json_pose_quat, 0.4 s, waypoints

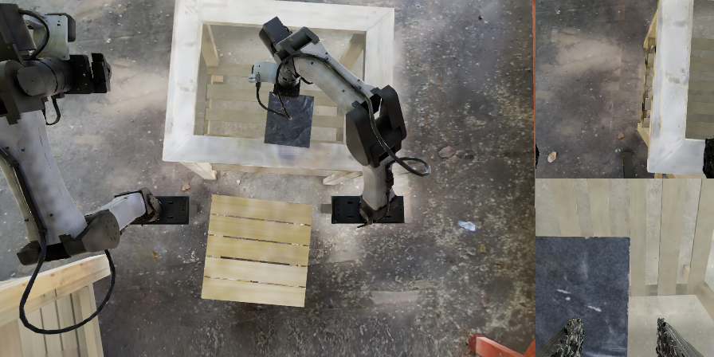R 341 -67 48, 1 2 -100, 99 -11 1, 44. L 276 352 315, 48 1 -88, 1 -100 0, 94. Camera 6 9 941, 9 -3 -100, 0 -100 3
{"right": {"position": [0.341, -0.067, 0.048], "rotation": [0.003, -0.744, -0.668, -0.010], "gripper": 0.044}, "left": {"position": [0.276, 0.352, 0.315], "rotation": [0.002, -0.968, -0.005, -0.250], "gripper": 0.094}}

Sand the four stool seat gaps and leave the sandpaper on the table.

{"right": {"position": [0.310, -0.065, 0.140], "rotation": [0.043, -0.743, -0.666, -0.050], "gripper": 0.045}, "left": {"position": [0.276, 0.352, 0.316]}}
